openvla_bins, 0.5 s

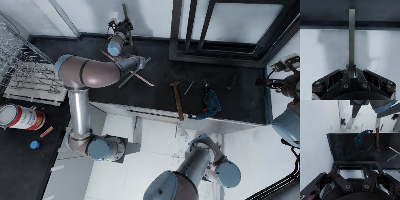R 473 -66 546, 18 -18 97, -98 -14 15, 87. L -166 -568 990, 18 -86 48, -98 -13 14, 20. Camera 967, -9 -31 -95

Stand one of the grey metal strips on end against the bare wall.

128 128 128 128 128 128 255 128 129 131 128 128 128 0
